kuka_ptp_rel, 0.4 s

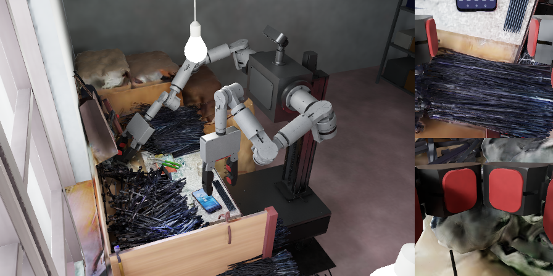R joints -16 86 136 39 55 -15 -104, 839 -222 29, 69 13 -71, 19 -98 0, 1. L joints -157 -80 139 -94 -64 126 12, 435 318 167, 0 3 -100, -99 -14 0, 106. Camera 922 1469 1288, -29 -77 -56, -94 35 0

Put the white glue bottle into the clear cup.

R: PTP_REL {A1 -0.45, A2 0.16, A3 -0.02, A4 -0.54, A5 -0.20, A6 0.20, A7 0.10}
R: GRIP(0.0)
